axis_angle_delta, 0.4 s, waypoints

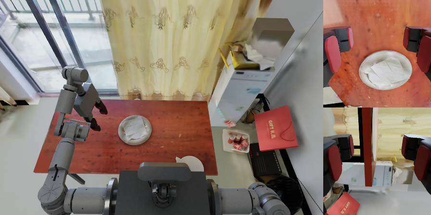R 140 -214 21, 99 12 -5, 5 -1 100, 106. L 545 406 123, -2 -14 -99, 97 -24 1, 106. Camera -126 23 1295, 56 -2 -83, 0 -100 2

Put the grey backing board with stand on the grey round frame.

right position: 0.0 0.0 -0.7; rotation: 0.07 -1.00 0.04 0.4
left position: -0.1 0.0 -0.2; rotation: 0.58 -0.06 0.82 0.2
